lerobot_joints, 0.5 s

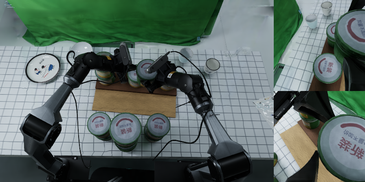R joints 19 89 -76 25 39 -44, 372 -88 240, 47 52 -71, 75 -66 1, 93. L joints -24 106 -98 -41 53 69, 400 -12 243, 28 -72 -64, -96 -27 -12, 0. Camera 12 -29 938, 38 0 -93, 4 -100 2
{"right_j1.pos": 19.1, "right_j2.pos": 88.9, "right_j3.pos": -75.6, "right_j4.pos": 25.0, "right_j5.pos": 39.0, "right_j6.pos": -43.6, "right_grip.pos": 94, "left_j1.pos": -23.9, "left_j2.pos": 106.4, "left_j3.pos": -98.4, "left_j4.pos": -40.7, "left_j5.pos": 52.8, "left_j6.pos": 68.6, "left_grip.pos": 0}

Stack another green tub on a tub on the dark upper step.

{"right_j1.pos": 7.3, "right_j2.pos": 88.3, "right_j3.pos": -77.3, "right_j4.pos": 27.8, "right_j5.pos": 41.0, "right_j6.pos": -45.6, "right_grip.pos": 53, "left_j1.pos": -32.4, "left_j2.pos": 121.8, "left_j3.pos": -123.1, "left_j4.pos": -38.7, "left_j5.pos": 52.5, "left_j6.pos": 61.4, "left_grip.pos": 0}
